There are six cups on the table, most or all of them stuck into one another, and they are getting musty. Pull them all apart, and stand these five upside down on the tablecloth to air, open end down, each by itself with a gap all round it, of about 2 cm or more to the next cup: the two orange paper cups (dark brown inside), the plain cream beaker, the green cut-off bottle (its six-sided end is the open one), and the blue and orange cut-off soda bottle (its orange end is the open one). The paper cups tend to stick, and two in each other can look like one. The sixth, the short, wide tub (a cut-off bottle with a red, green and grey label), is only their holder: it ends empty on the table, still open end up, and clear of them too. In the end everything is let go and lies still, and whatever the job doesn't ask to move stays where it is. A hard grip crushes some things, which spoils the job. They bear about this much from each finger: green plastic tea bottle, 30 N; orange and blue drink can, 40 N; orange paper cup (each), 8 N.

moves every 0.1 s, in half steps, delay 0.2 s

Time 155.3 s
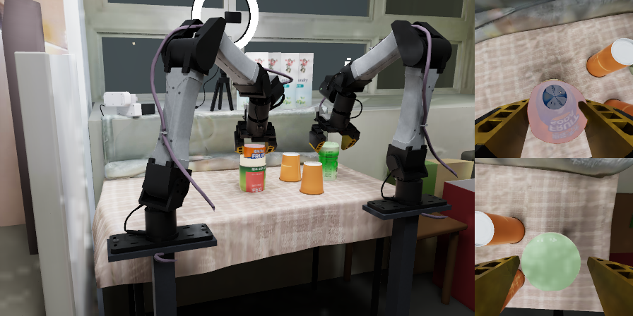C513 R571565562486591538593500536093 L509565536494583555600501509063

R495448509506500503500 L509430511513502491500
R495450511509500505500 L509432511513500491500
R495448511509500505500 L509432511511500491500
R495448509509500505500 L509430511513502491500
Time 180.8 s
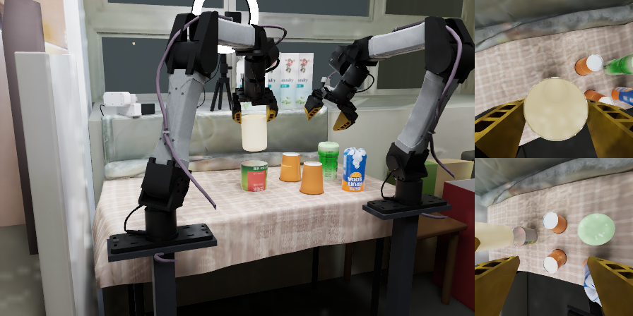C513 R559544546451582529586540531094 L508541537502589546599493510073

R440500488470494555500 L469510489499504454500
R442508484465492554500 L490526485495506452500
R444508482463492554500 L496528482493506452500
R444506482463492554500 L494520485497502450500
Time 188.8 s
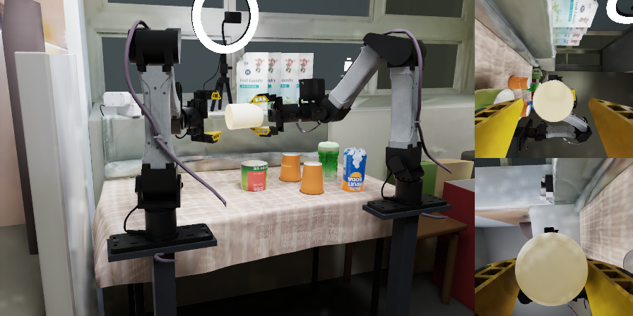C513 R507538543400507507507600496070 L482538537569502573499400503092

R496528440522498476500 L454486467502508500500
R492528439526500475500 L481482474504508500500
R492536441525502471500 L502482482504508502500
R495526454522504478500 L507480485506506501500
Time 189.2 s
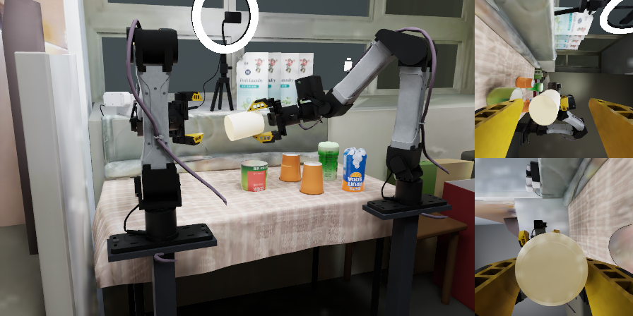C513 R507543534402522505522598500070 L470538534569502573499400505092

R494516462526504475500 L503478490506504501500
R492516465527504469500 L501478492506502501500
R486504465531502465500 L501478494506502501500
R482484478535502468500 L499478494506500501500
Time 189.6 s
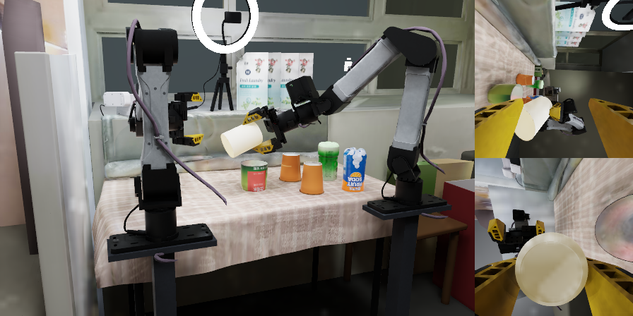C513 R505552524409540505541591506070 L471539532571503571498400505092

R484480486535504468500 L499478494506500501500
R486488485533504466500 L499478494506500501500
R490500485530504463500 L499478494506500501500
R490512485530504459500 L499478494506500501500
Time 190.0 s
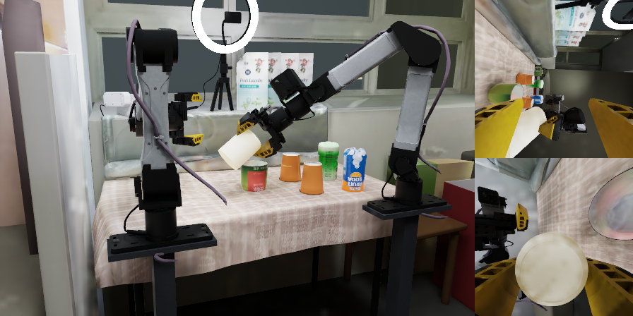C513 R502554516421561509561577517070 L471539532571503570498400505092

R490514485528504459500 L499478494506500501500
R488512485528504461500 L500484496
R489510487528504461500 L500492498
R489508489528504461500
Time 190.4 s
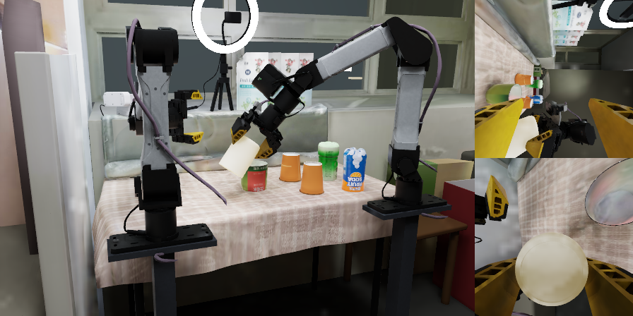C513 R501557509440578516579555527070 L471537532571502570499400503092

R489506495526504463500
R490502499525506465500
R492502501524506463500
R492502499524506463500
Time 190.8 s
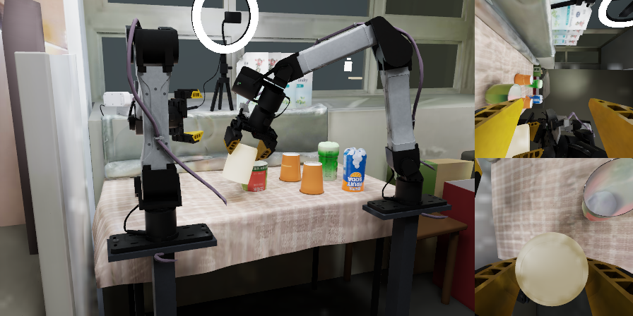C513 R500560505462589525589529534070 L471536532571501570499400503092

R488516501521506470500
R486526503518508478500
R493522507513508487500
R497520508510508495500
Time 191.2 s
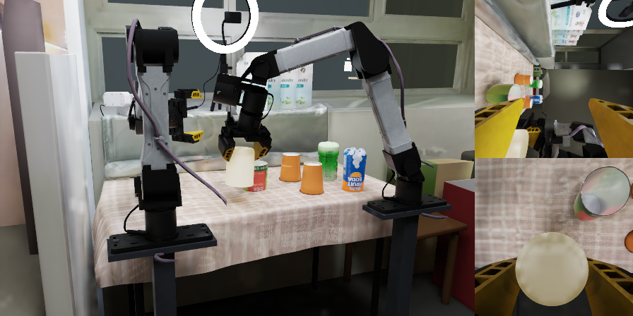C513 R499563503482592534593504537070 L471536532571501570499400503092

R495516509506506501500
R497518508504506502500
R499524506504506500500
R503528506504506498500
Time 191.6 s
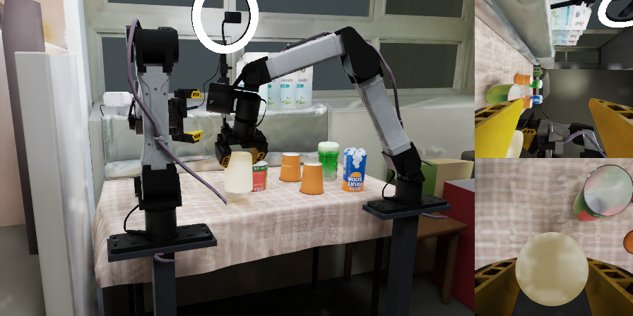C513 R498566503486592537593499536070 L471536532571501570499400503092

R505530506504506498500
R506530503
R511530505502504496500
R515528505501504494500
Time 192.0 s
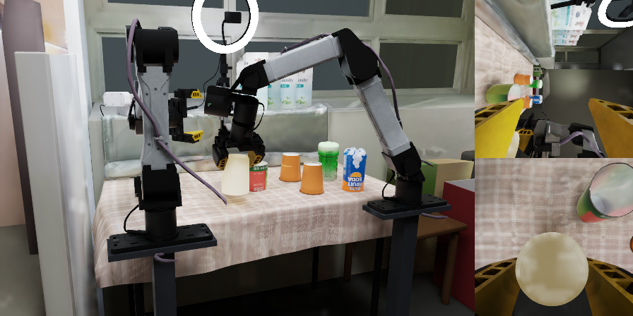C513 R495567503485591538593501536070 L471536532571501570499400503092

R515526505501504494500
R515524505501504494500
R515522505501504494500
R515522505502504496500
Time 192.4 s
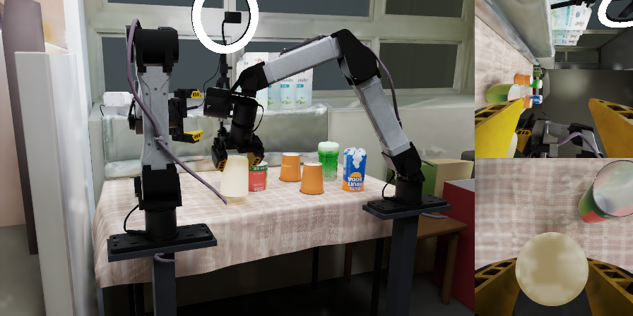C513 R495568503485591538593500536070 L471536532571501570499400503092

R515520505502504496500
R515520505502504496500
R517518504501504494500
R517518504501504494500
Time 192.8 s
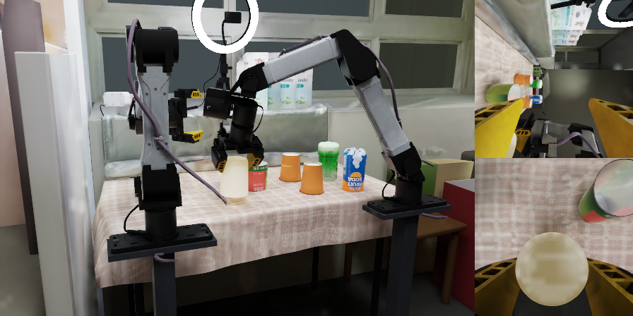C513 R495569503485591538593501536070 L471536532571501570499400503092

R515518505502504496500
R515518505502504496500
R517518504501504494500
R517518504501504494500
R515518505502504496500
R515518505502504496500
R517518504501504494500
R517518504501504494500
R515518505502504496500
R515518505502504496500
R517518504501504494500
R517518504501504494500
R515518505502504496500
R515518505502504496500
R517518504501504494500
R517518504501504494500
R515526505502504496500
R515532505502504496500
R517536504501504494500
R519536504501504494500
R517538504501504494500
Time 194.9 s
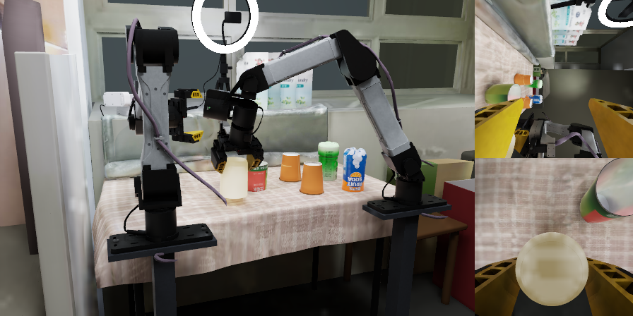C513 R495570503484591538593501536070 L471536532571501570499400503092

R519540504501504494500
R519536504501504494500
R519530504501504494500
R517524504501504494500
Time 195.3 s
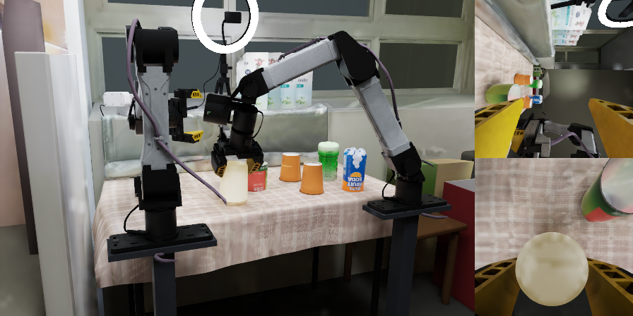C513 R495573503484591538593501536070 L471536532571501570499400503092

R517522504501504494500
R517522504501504494500
R517522504501504494500
R517520504501504494500
R517520504502504496500
R515520505502504496500
R517520504501504494500
R517518504501504494500
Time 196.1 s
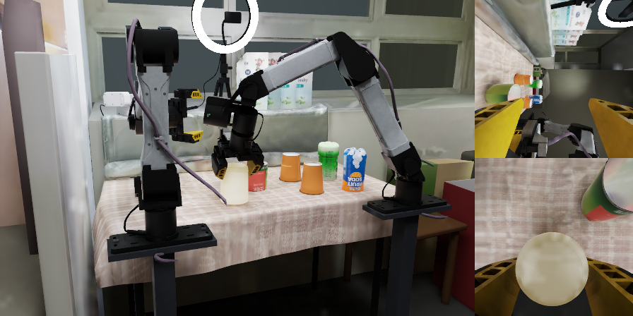C513 R495574503485591538593501536070 L471536532571501570499400503092

R517518504502504496500
R517518504502504496500
R517518504501504494500
R517518504501504494500
R515518505502504496500
R515518505502504496500
R515518505502504496500
R517518504502504496500
R517518504502504496500
R517518504501504494500
R517518504501504494500
R515516505502504496500
R515516505502504496500
R515516505502504496500
R515518505502504496500
R517516504502504496524
R515514505502504496524
R513514505502504496512
R511512505
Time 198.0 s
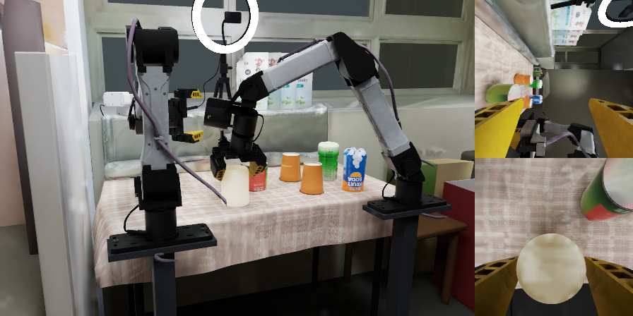C513 R496574503486591538593500536087 L471536532571501570499400503092

R511512505
R511512505
R498464504501504506500
R484416504501504514500
R482384504502502516500
R482364504502502518500
R500372496501502512500
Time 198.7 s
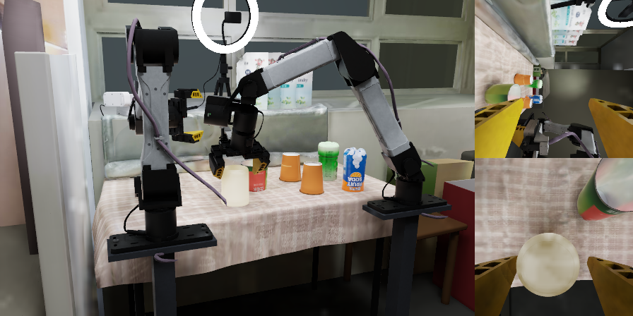C513 R496571503487591539594499535094 L471536532571501570499400503093

R507380489501502508500
R510398483500502504500
R510412479500502504500
R503444486
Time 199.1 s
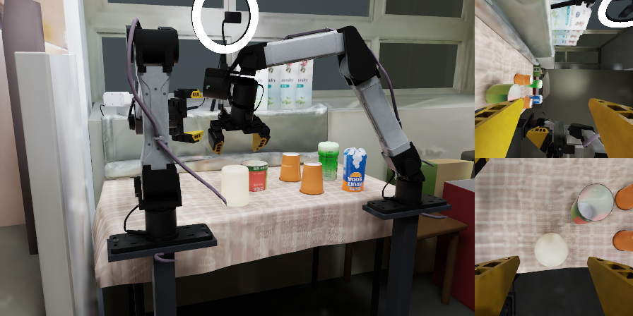C513 R497554502488591539594497535094 L471536532571501570499400503093

R497474494
R498492500
R498494500
R498494500
